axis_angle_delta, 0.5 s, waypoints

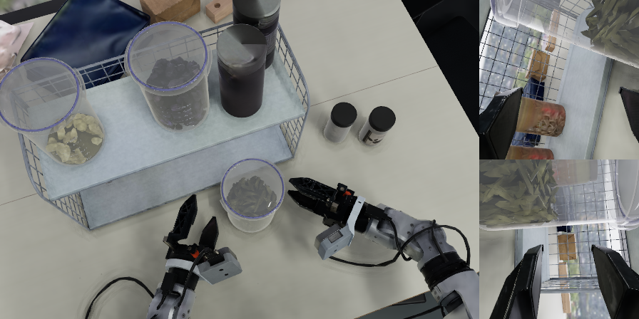R 311 -154 84, 71 69 -12, 20 -3 98, 37. L 323 4 79, 83 -53 -16, -34 -26 -90, 74. Camera 128 7 846, 32 -11 -94, -32 -95 0

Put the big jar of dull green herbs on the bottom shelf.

right position: 0.1 0.0 0.2; rotation: 0.19 -0.92 -0.34 0.3; gripper: 3.6
left position: -1.5 -0.9 0.7; rotation: 0.59 -0.59 -0.55 19.0; gripper: 7.5
